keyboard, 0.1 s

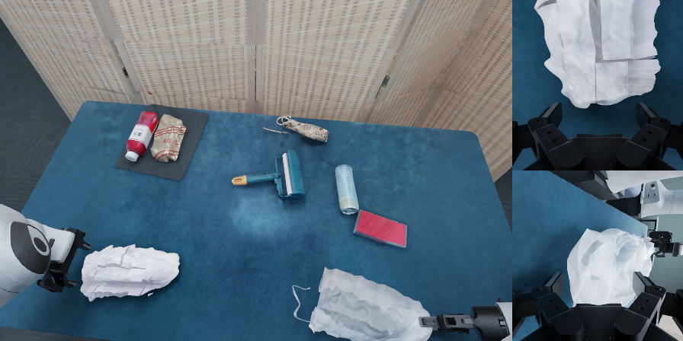R 402 799 55, -90 44 4, -44 -90 1, 80. L -464 792 190, 11 99 -2, -9 -1 -100, 85. Camera 853, 0 85 52, 100 0 0

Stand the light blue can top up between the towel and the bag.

R> d3 r2 x1 L> r4 w1 x1
